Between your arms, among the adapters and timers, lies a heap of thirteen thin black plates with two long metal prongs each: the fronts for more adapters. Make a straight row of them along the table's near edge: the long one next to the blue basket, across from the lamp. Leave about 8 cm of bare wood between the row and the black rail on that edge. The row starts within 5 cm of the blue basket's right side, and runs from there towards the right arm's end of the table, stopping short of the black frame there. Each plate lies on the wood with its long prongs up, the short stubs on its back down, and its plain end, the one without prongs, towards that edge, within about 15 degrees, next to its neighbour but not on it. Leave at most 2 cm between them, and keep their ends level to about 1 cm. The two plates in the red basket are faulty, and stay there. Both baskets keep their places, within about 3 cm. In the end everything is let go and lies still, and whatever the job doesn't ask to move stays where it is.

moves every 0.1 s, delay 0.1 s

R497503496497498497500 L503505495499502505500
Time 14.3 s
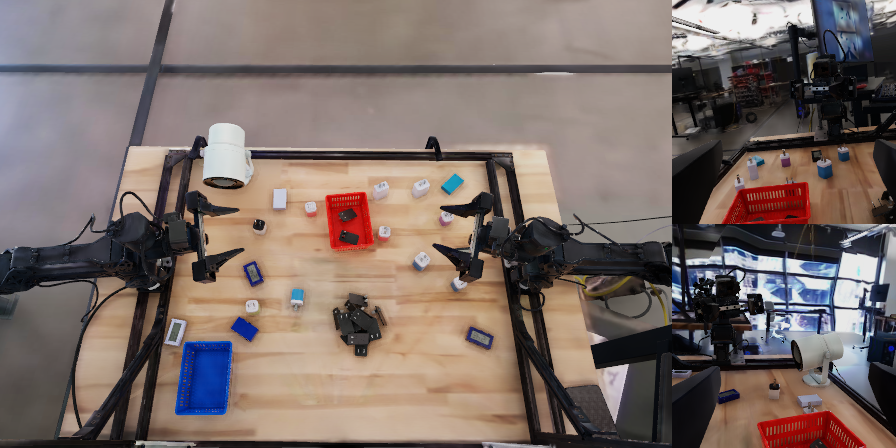C566 R554701341404487524525492597080 L453698337598486515518516403080

R493505493493497493500 L507511490497504510500
R484513483484494484461 L515524477494508522460
R477519475478492477461 L521535468493512532460
R473523470474493472473 L523541462494513538462
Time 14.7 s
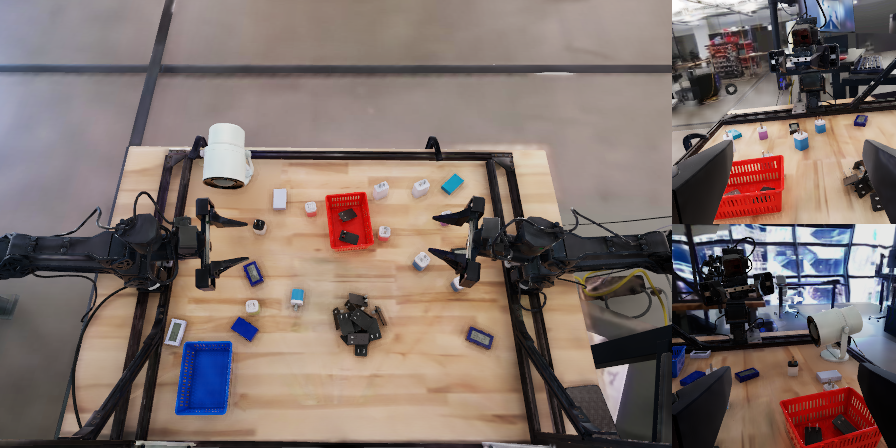C566 R550704336402505518518502598059 L457705331599508507506513401059

R472523469474495470492 L523541461495512539481
R473523468476499469500 L522540461497511538493
R473524469477501468500 L522540463499510538500
R473525469480504466500 L516529473500508528500
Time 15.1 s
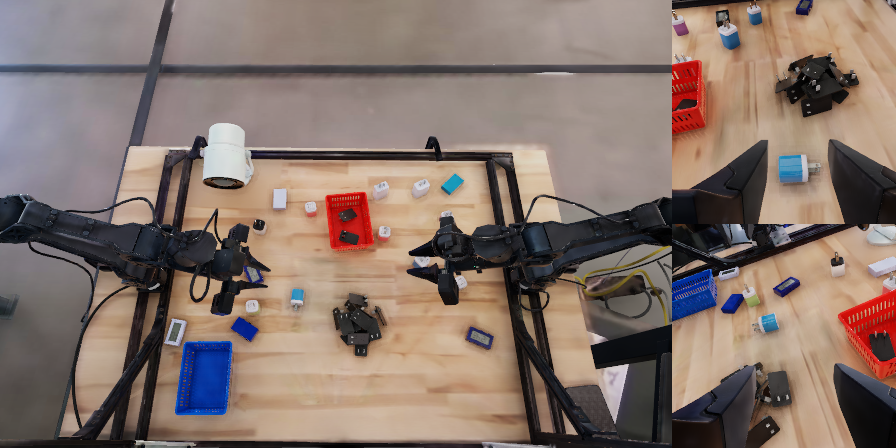C566 R538716322417556503523529593042 L467725314575565489483502401031

R473523470482507466500 L510517483500505517500
R475523469485509466500 L504508493500501507500
R474522469487511466500 L502502497
R475521469491513466500
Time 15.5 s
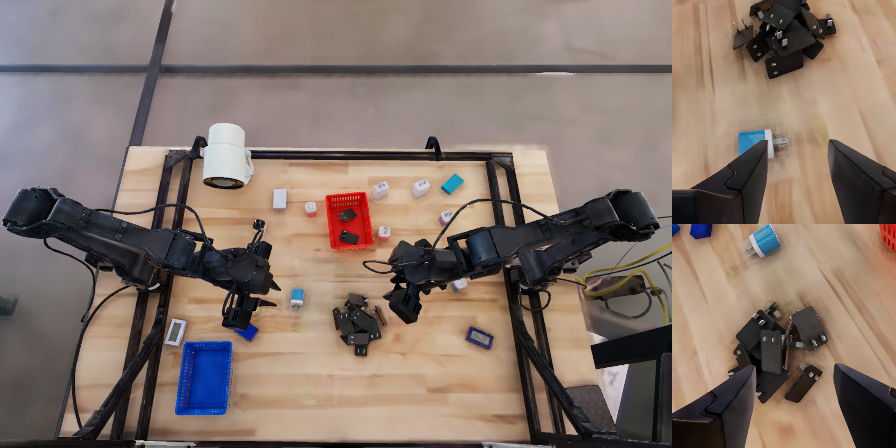C566 R528725309452588495548531582042 L469729309564575485479499402031

R476520471495514467500
R483515479498510476500
R489509487499507486500
R495505495499503494500
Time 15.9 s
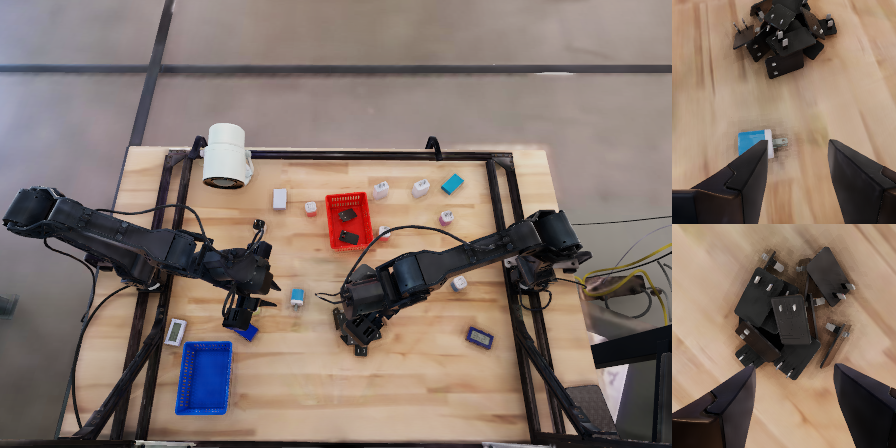C566 R521731300482598496567515573042 L469729309564575485479499402031

R498502498
hold
hold
hold
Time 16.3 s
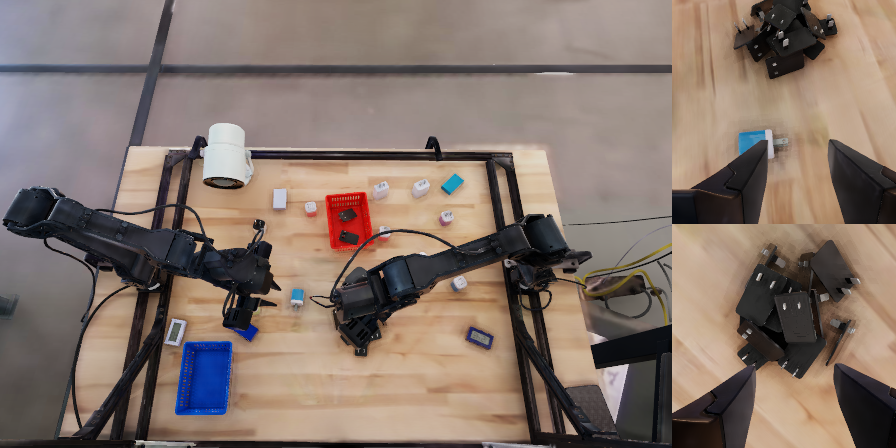C566 R520732300486599496569513572042 L469729309564575485479499402031

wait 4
R499503500505499500500
R497506500510498501500
R492515501523496501500
R488522502532494501500
R489525504529495500500
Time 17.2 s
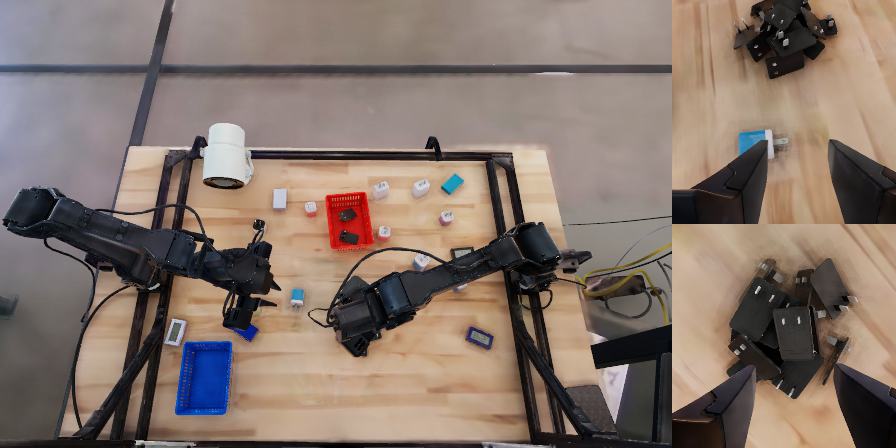C566 R518736300484597516565498576042 L469729309564575485479499402031

R490525507520497500500
R493522508510499500500
R495518507503499501500
R497516507
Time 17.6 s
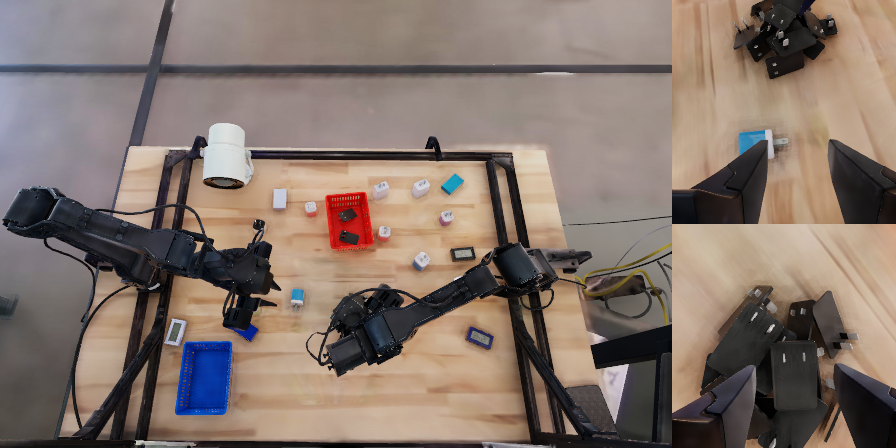C566 R514746302482591538562480576042 L469729309564575485479499402031

R497515507
R499510504
R499506503
R500503501501500500482
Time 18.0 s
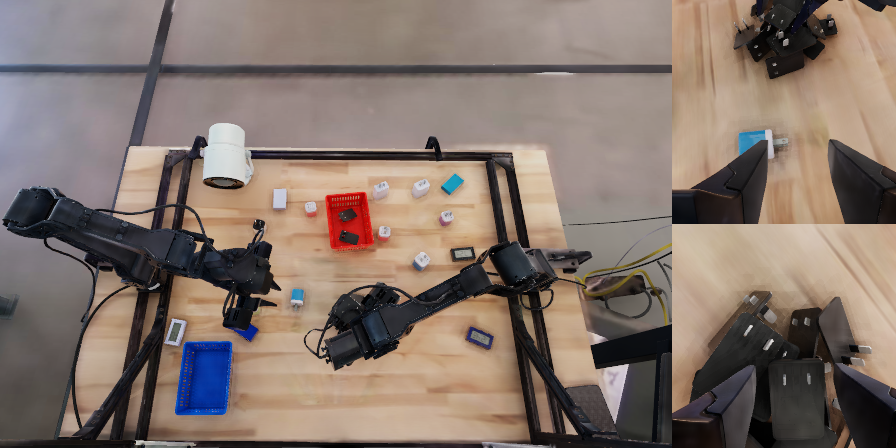C566 R513750304482591538562481576042 L469729309564575485479499402031

R500502501501500499482
R500501500500500499489
R500500500500500500495
R501500500500500500495
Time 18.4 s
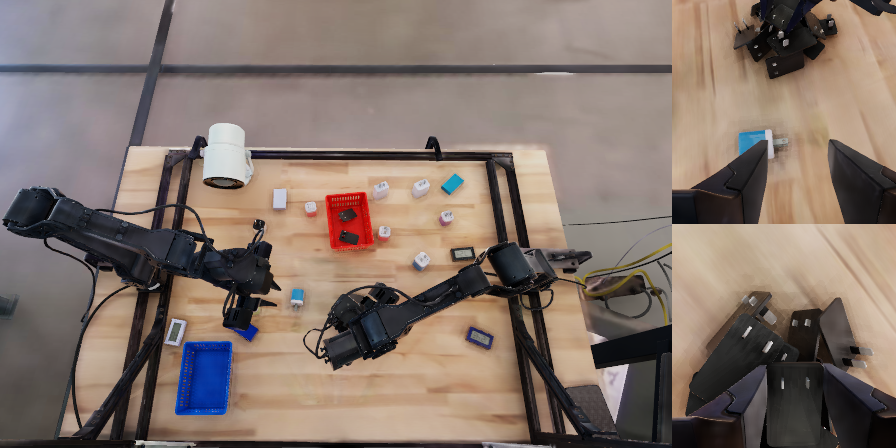C566 R513751304482591538562480576029 L469729309564575485479499402031

R501500500500500500495
R500497500500500500505
R501493499
R501481497
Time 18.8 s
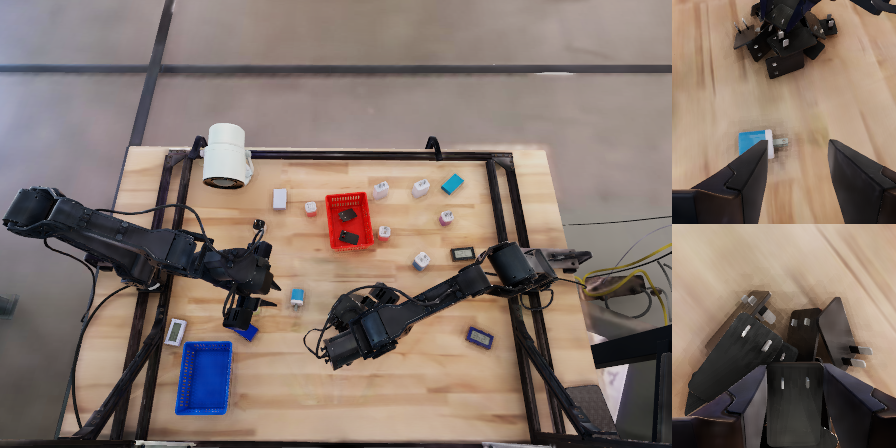C566 R514750304483591539562479576029 L469729309564575485479499402031

R502471495
R502472495
R502479496
R501490499
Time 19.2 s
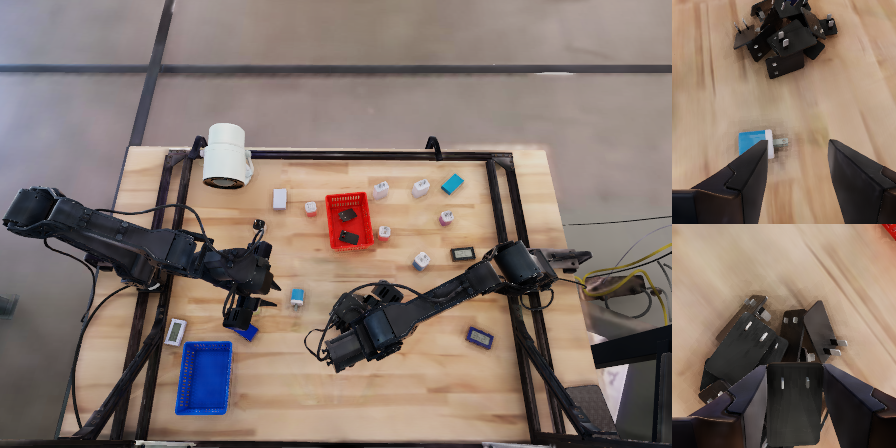C566 R514741303483591539561479576029 L469729309564575485479499402031

R500496499
hold
hold
hold
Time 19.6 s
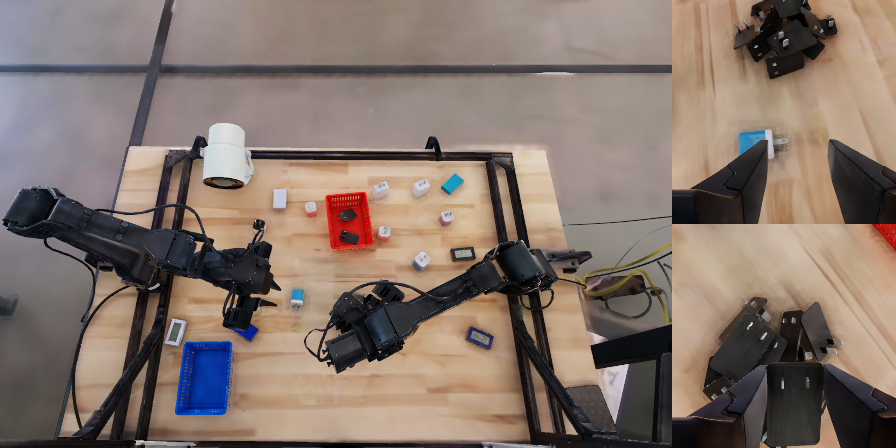C566 R514739302482591538561480576029 L469729309564575485479499402031

hold
R499499499499499504500 L501499498504505498500
R496497497499497508500 L502499496509510495500
R490491493497494517500 L505495491521523487495
R486487488495492525500 L508493486531532481495
R484485487495492529500 L510491484537536478500
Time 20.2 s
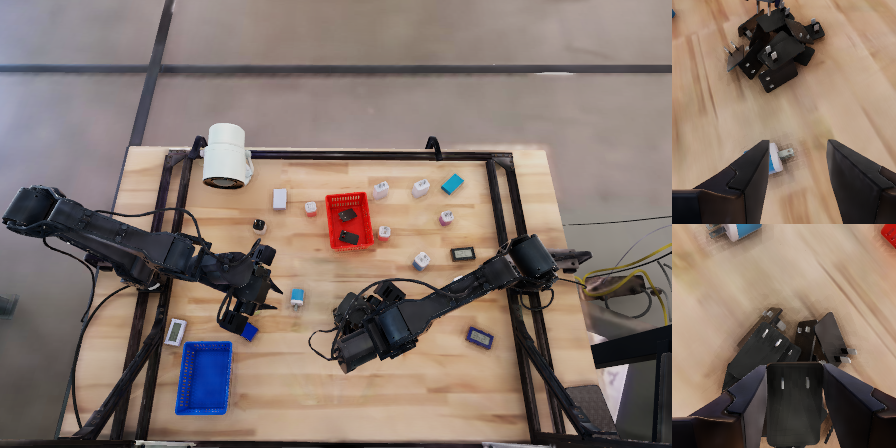C566 R511736300461586532559496581029 L471728306571569484454528416027

R484485487495493530500 L510490483538535477500
R484484487496493530500 L510491483540532476500
R484484487496494530500 L510491483541531475500
R485483488495496529500 L510491484542528475500
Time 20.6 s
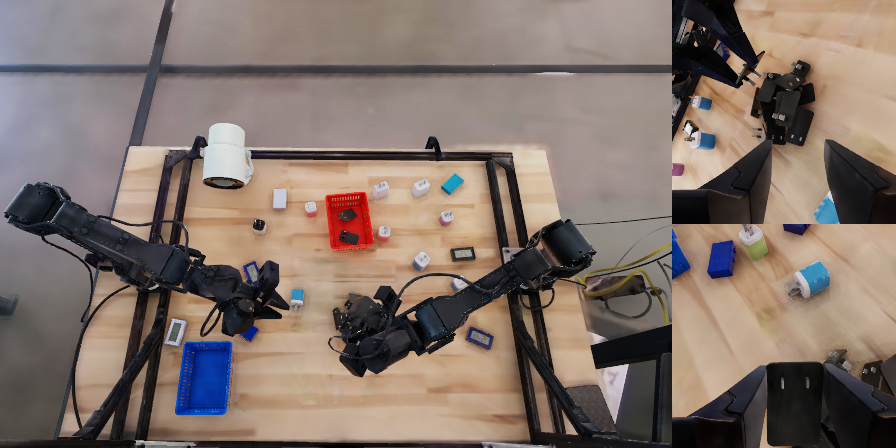C566 R505732295430568523548521585029 L475725300581555481442573463027

R485483488495497529500 L510491483542526475500
R486483488495498529500 L509491483543523474500
R486483488495499529500 L509492484544521474500
R487484488494500528500 L509492484543518474500
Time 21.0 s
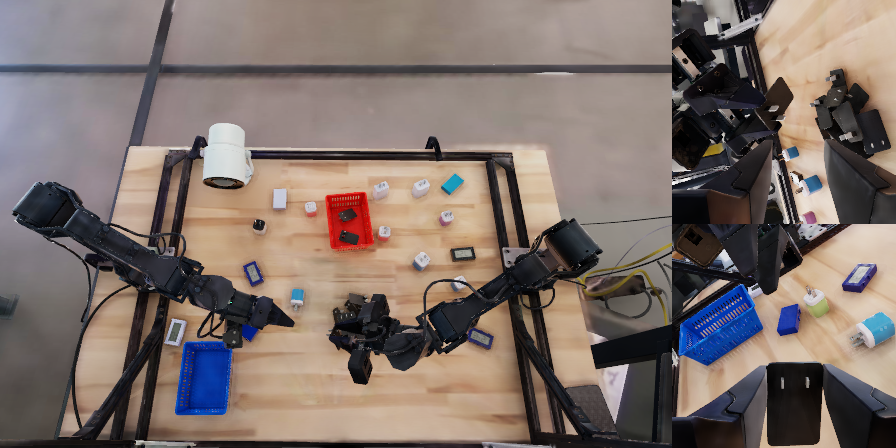C566 R498724289406531515528546584029 L480721293590536475476588540027

R486484489493500527500 L509491484542516474500
R490487492494501520500 L507494488530510481500
R494493495497501513500 L504496493519505488500
R497496498499501506500 L502499497507502495500
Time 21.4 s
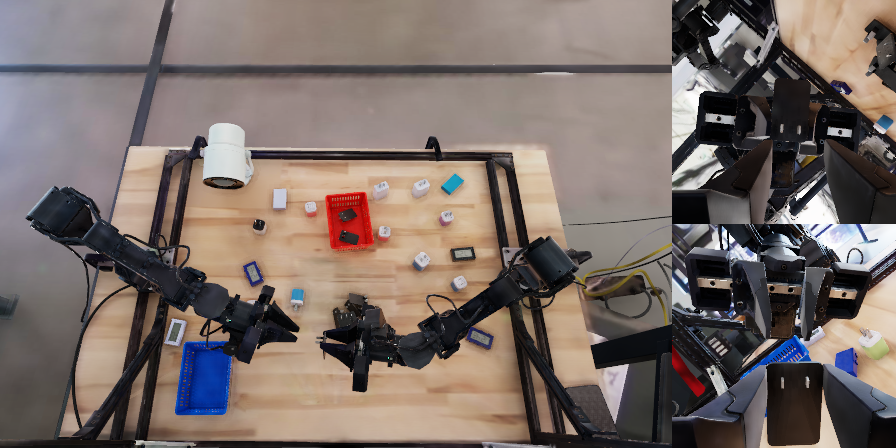C566 R494720285401505514514559580029 L482719288593523472507565576027

R499498499 L500499499503501498500
hold
hold
hold
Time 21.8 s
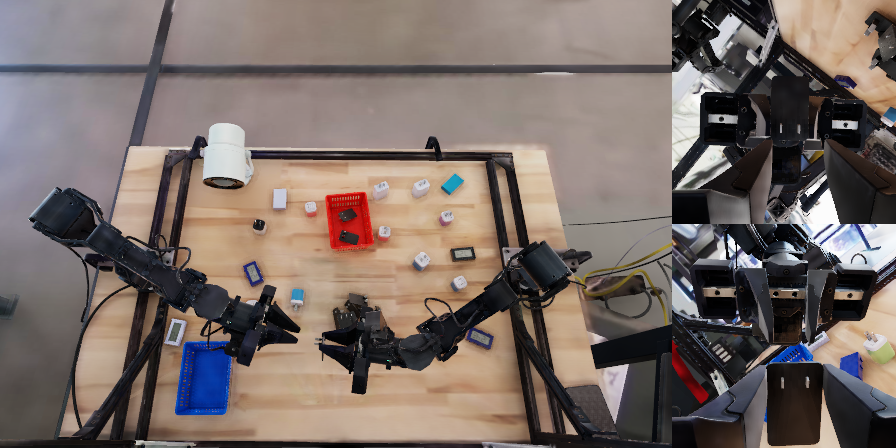C566 R494720285401503514513559580029 L483719288593522472508563578027

hold
L504500499
L509499498501501499500
L517498496503501498500
L523499494504501498500
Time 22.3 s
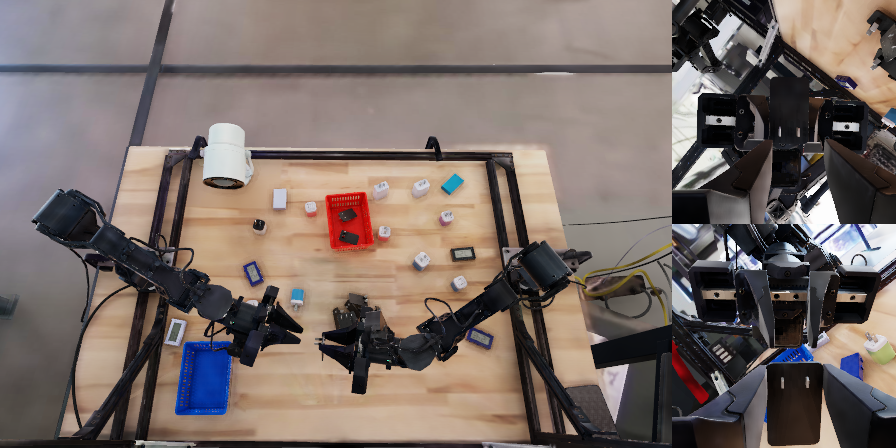C566 R494719285401503514513559580029 L486719287593522471509562578027

L522500494
L517501495
L511501497
L507500498
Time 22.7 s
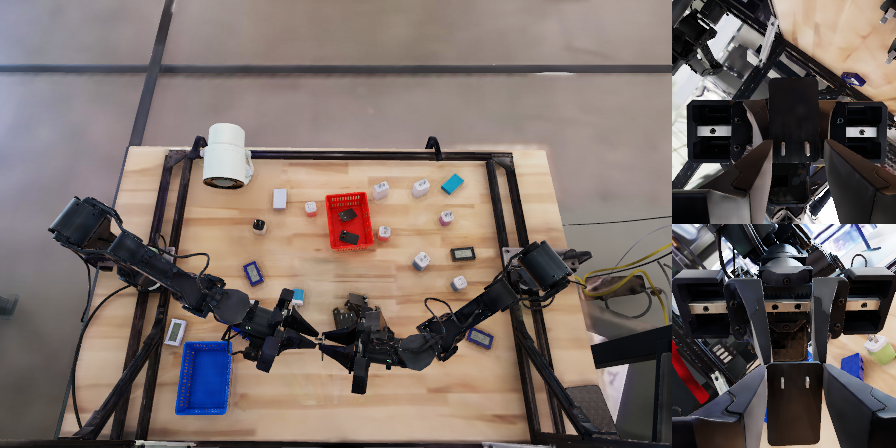C566 R494719285401503514513559580029 L493720285593522472510559580027

L503500499500500499482
L501499499500500499482
L500500500500500500489
L500500500500500500495
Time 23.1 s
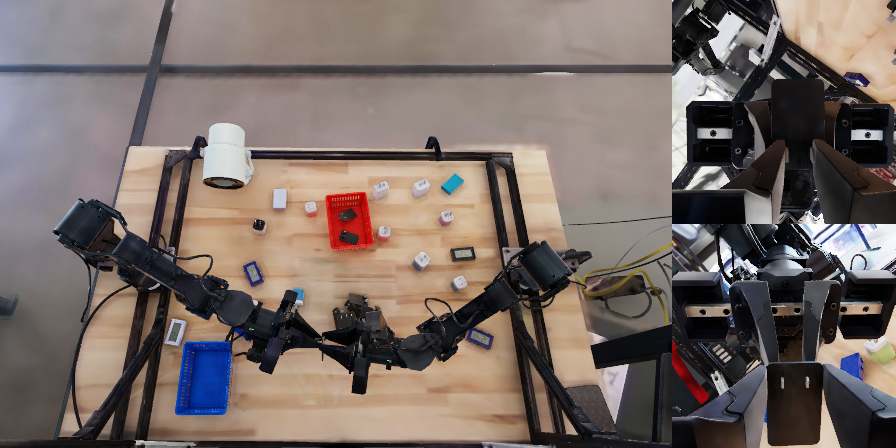C566 R494719285401503514513559580029 L494720285593521471511560579015

L500500500500500500495
L500499500500500500495
R500500500500499500516 L500500501500500500504
R500500501500500500516
R500500500500500500511
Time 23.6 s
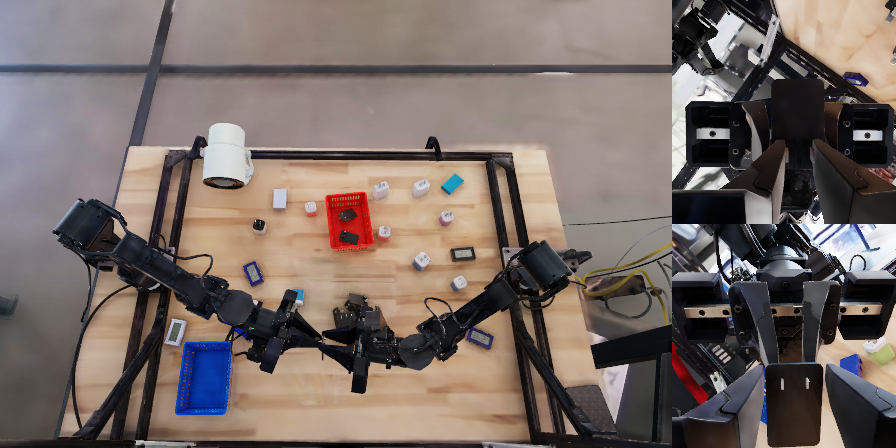C566 R494719285401503515513559580042 L494720285593521472511560580014

hold
hold
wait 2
R506500499 L497500500
R512500498 L494501501
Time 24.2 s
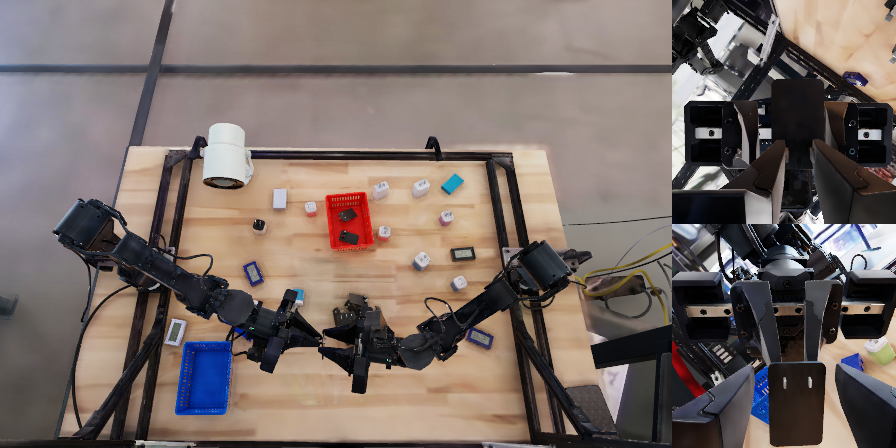C566 R494719285401503514513559580043 L494720285593521471511560580014

R526508501508496494518 L486503498495502508500
R536514506515494488518 L479506495491503515500
R542527516528486476511 L474510490484504526500
R542535524537480468500 L472512486479504534500
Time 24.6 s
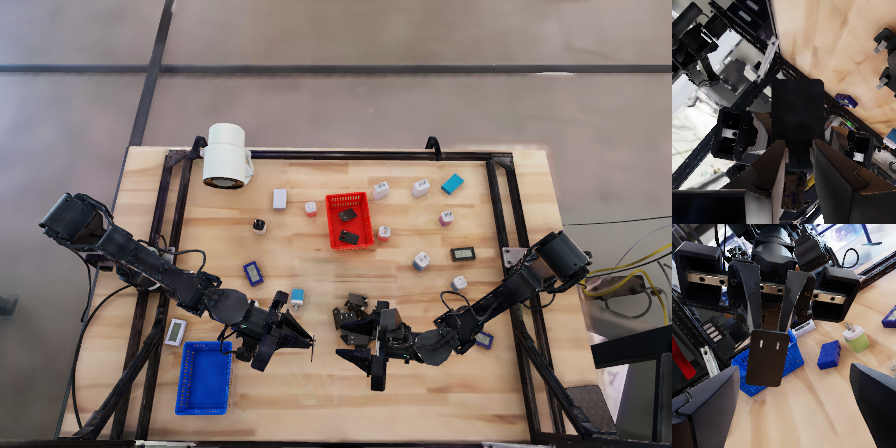C566 R507723288402516507513541590061 L486722283587535466501569572014

R543540530535473464500 L472511484477500539500
R544540530529471463500 L472512485478497541500
R544539530520470464500 L470517485480494543500
R545539528514470465500 L469520484480491545500
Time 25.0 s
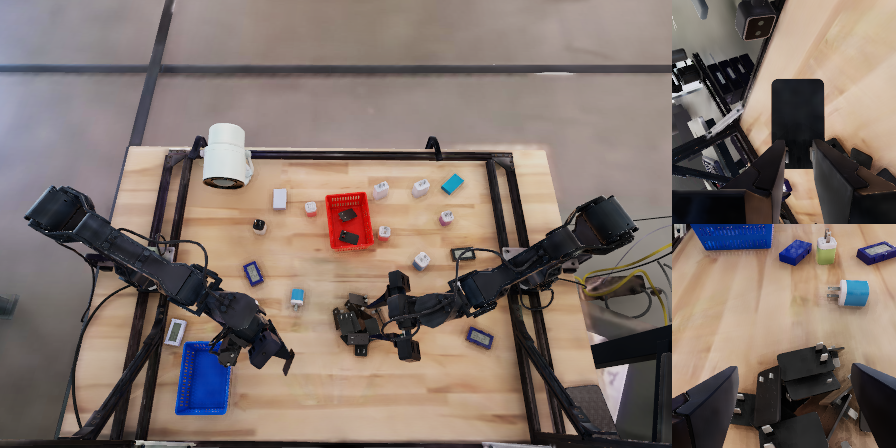C566 R522738299419558490489501599061 L476726278564562455461577550015

R532526521506478475500 L469527483483487548500
R521516512501486484500 L469531483485484550500
R509507505500494493500 L470532484488481550500
R503503502500498498500 L470531484491480550500
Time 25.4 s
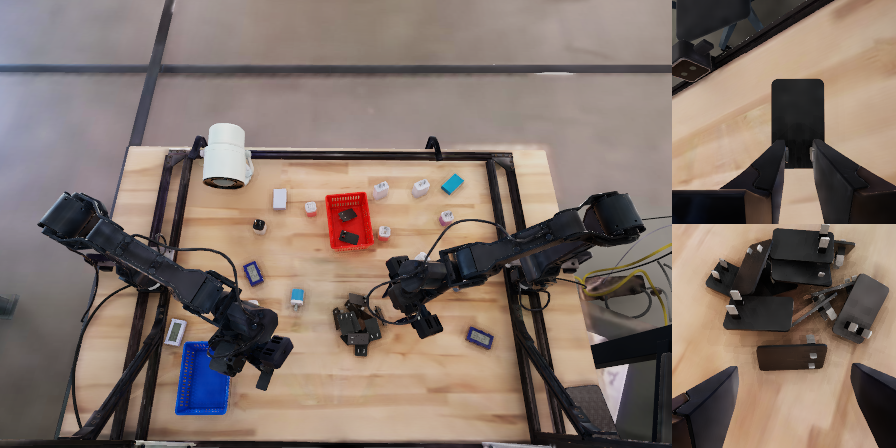C566 R534748307447582477461501592061 L462738271521582446408535517015

L478522488495485536500
L486513493497490522500
L495505497499496509500
L499502499500499503500
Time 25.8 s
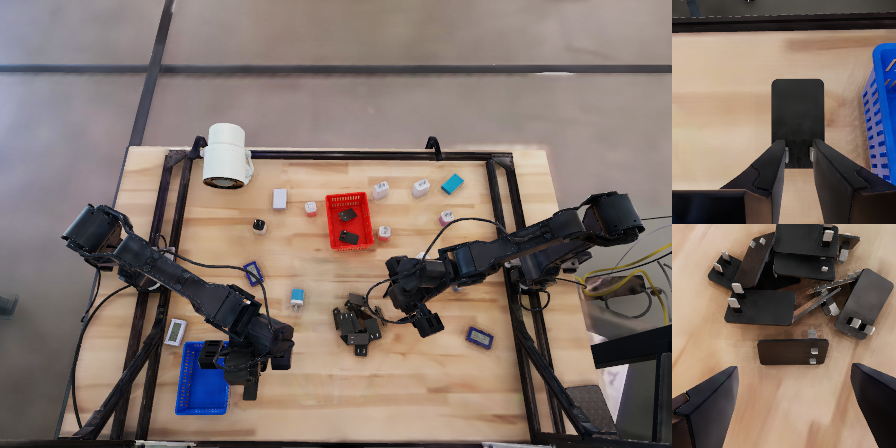C566 R534747307446581477461501592061 L455745268499583444400499500015

hold
hold
hold
hold
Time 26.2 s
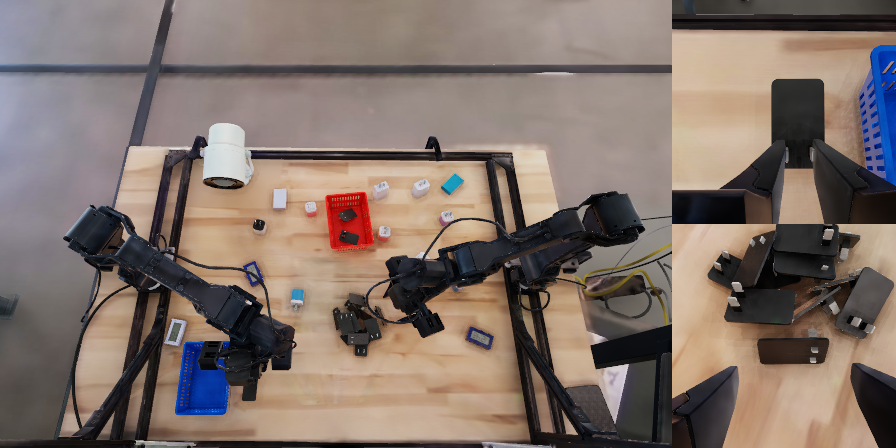C566 R534747307447581477461501592061 L455745268499583444400499500015

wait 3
L500500500500500500490
R499505499 L500503500504499500490
R497509499 L500508500508499500504
R493516498 L500518501517499500500
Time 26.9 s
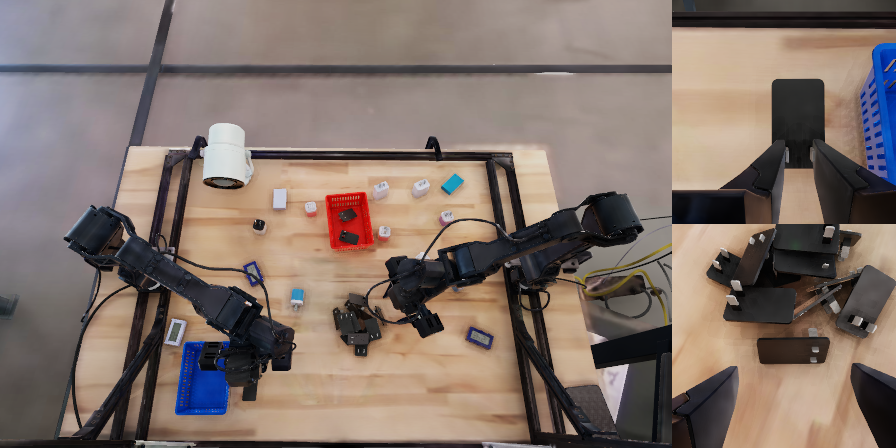C566 R534749307447581477461501592061 L455746268500586449400500500015

R490519497 L500526503525499500500
R490518496 L499523502520500500490
R491515496 L500515501510500500490
R493510497 L500509500502500500504
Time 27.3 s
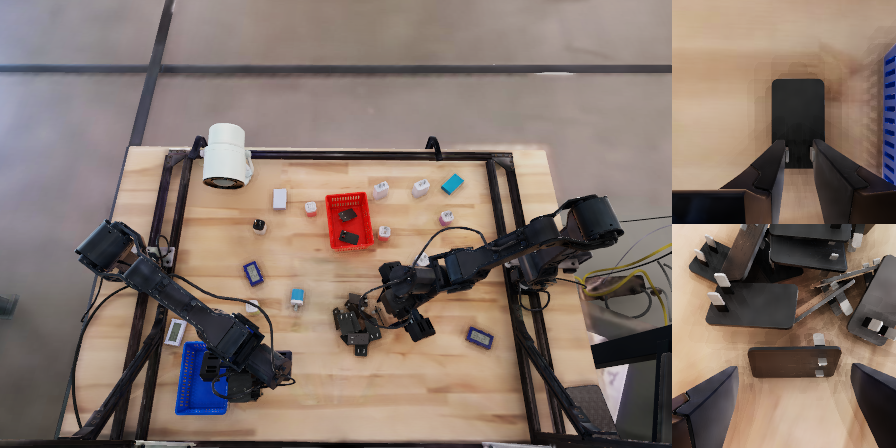C566 R530756306447582477461501592061 L455754269499596471400499500015

R495506498 L501504500
R498503500500501499483 L500502500500500500514
R499501500500501500483 L500501500500500501508
R499500500500500500489 L499501501500500501505
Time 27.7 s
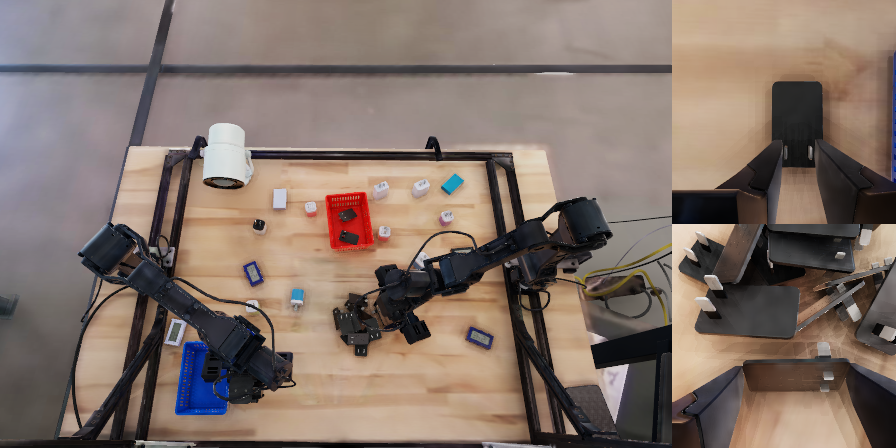C566 R529758305447582477462501592050 L455756269499596472400499500024

R500500499500500500494
R500499500500500500494
R500500500500500500495
R501496500500500500505 L500495500
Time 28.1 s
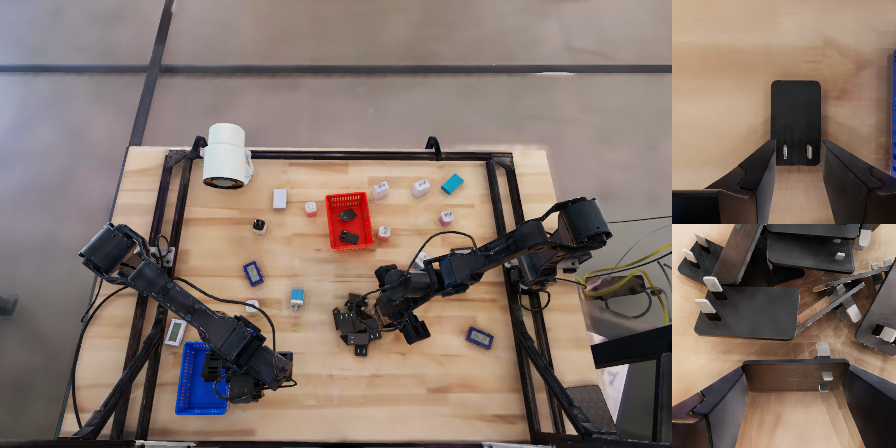C566 R529758305447582477462501592050 L455756269499596472400499500023

R502492501 L499491501
R504480502 L500479503
R505471503 L500469504
R504473502 L500473503
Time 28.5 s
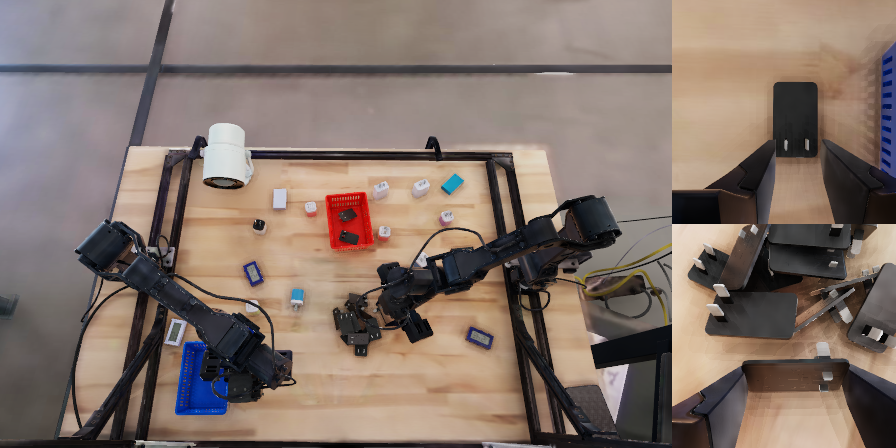C566 R530751306447582478462501593050 L455748269499596471400499500023

R504480501 L500483501
R501489500 L500493500
R500496500 L500497500
hold
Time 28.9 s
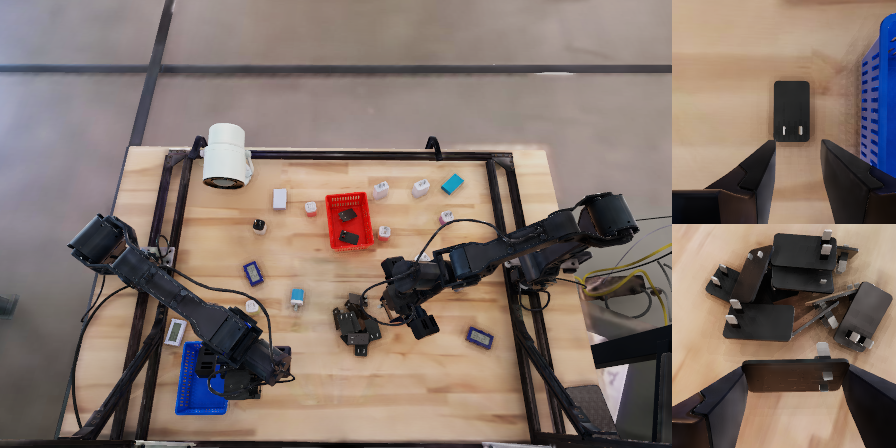C566 R531747306447582478462501593050 L455744270499596472400499500023

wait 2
R494496496500499504500 L505496503502501493500
R487491492500497509500 L510491505502503487500
R469481482501495520500 L523479513506505470500
R456473474501493528500 L534469519508507457500
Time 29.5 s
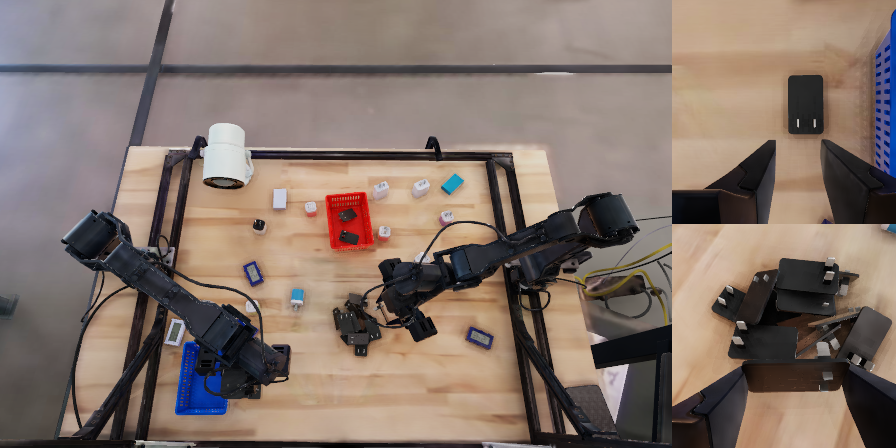C566 R527744303440577476460497591050 L457741272511596474401512503023

R449467470501493533500 L540462523511504450500
R448466470501493534500 L540461525512501450500
R449466469501493533500 L538461524513495453500
R450466469500494532500 L537461524511491455500
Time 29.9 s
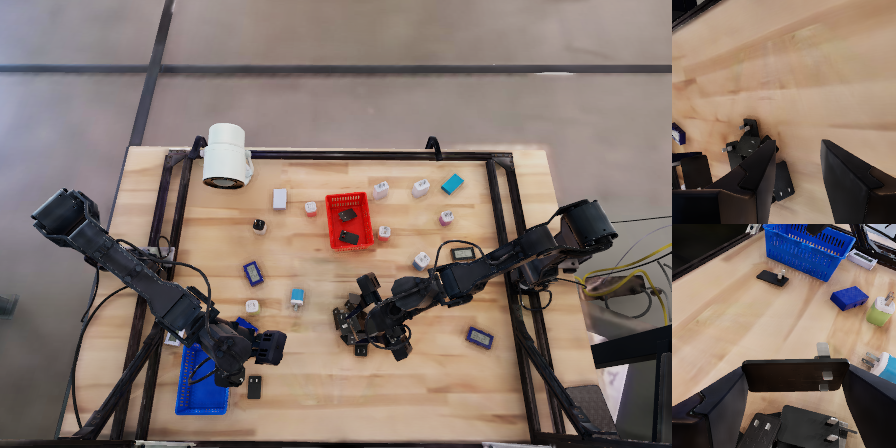C566 R505730289414539468456475586050 L475726281573567487435574517023

R464475479499497523500 L526472517508492469500
R478485487499499515500 L516483511504494482500
R491494495500500506500 L506492504501497493500
R497499498
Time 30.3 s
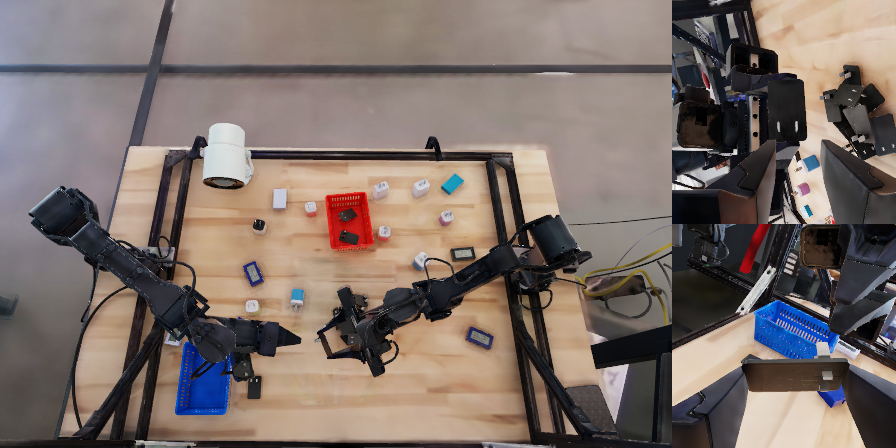C566 R494724283408518464460467585050 L483718286591542497459589519023

hold
hold
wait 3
L504501500500499501500
L508502500500497501500
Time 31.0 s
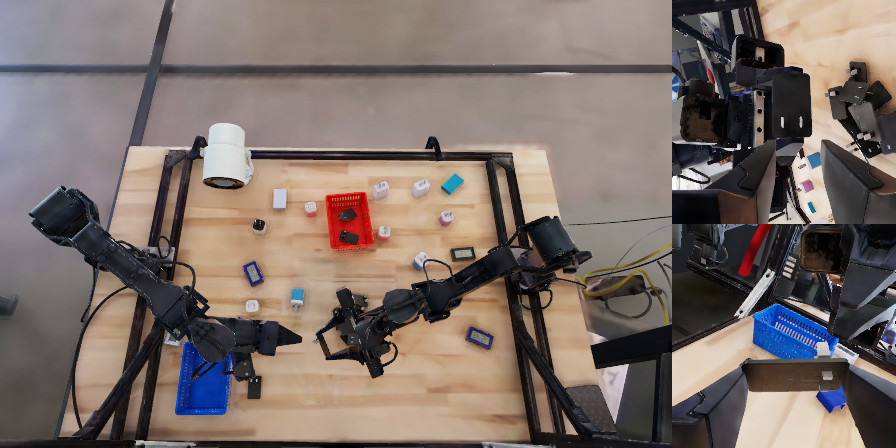C566 R494724283408518464460466585050 L483717286591541498460590519023

L515504499500496501500
L520507499501495501500
L519507500501496501500
L515506500
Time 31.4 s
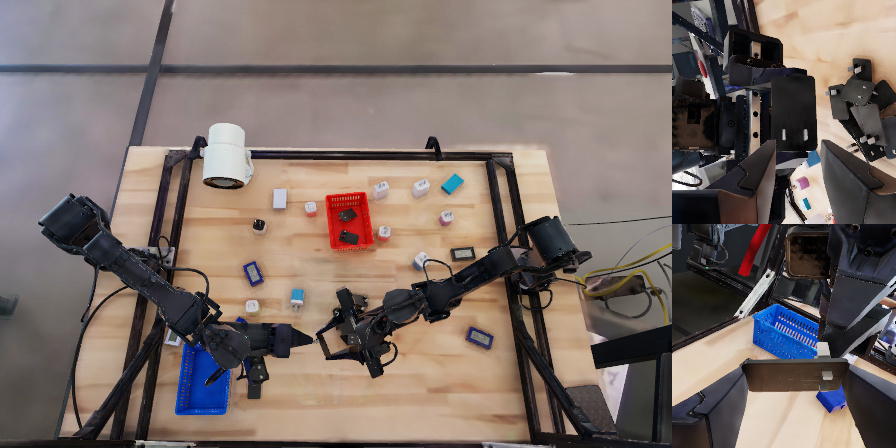C566 R494724283408518464460466585050 L489720286590543503457589518023

L510503500
L506501500
L502501500500500500486
L501501500500500500486
